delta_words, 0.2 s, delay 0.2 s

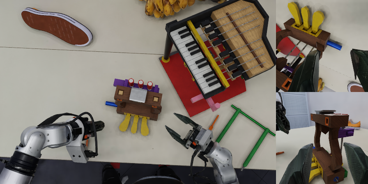R 102 803 168, -81 -17 57, 58 0 82, 42. L -125 824 162, 45 84 29, -89 45 8, 39. Camera 933, 0 95 31, 100 0 0

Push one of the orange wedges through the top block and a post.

R right 0 open 1 L left 25 down 29 near 38 tipnear 1 cw 3 tipleft 19 open 1
